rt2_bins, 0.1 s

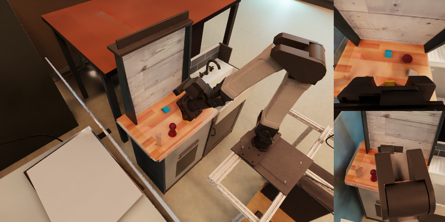R 296 98 46, 64 6 -76, 11 -99 2, 26. Camera -52 532 735, 48 -43 -76, -67 -74 0

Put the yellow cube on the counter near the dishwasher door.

0 129 129 123 129 126 126 255
